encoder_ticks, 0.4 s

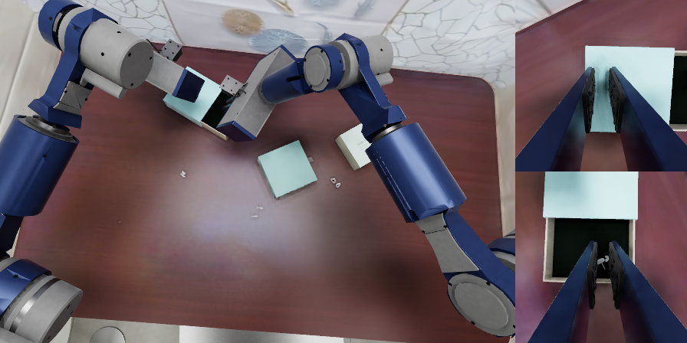R joints -46 116 88 -37 0 64 -41, 548 65 42, 24 38 -90, 85 -53 0, 10. L joints -127 -103 118 -64 -8 82 0, 606 164 51, 30 -18 -94, -53 -85 0, 13. Camera 306 43 607, 18 -5 -98, -4 -100 4
1526,3369,3049,1629,2049,2773,1586,10,597,878,3396,1321,1959,2981,2043,13

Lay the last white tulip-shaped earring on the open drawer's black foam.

1517,3371,3038,1580,2050,2814,1595,22,610,879,3407,1232,1957,3085,2035,32
